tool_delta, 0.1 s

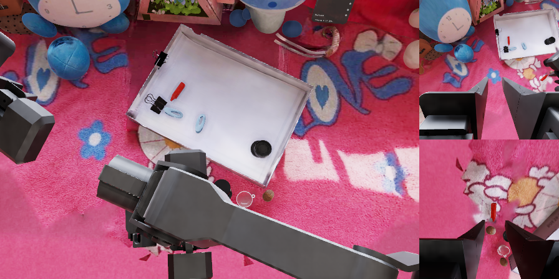R -30 638 31, 0 100 0, -6 0 100, 29. L -238 455 174, 25 90 35, 81 1 -59, 21. Camera 698, 0 97 24, 100 0 0

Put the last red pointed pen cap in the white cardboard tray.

R503497502500500500501 L500500500500500500501
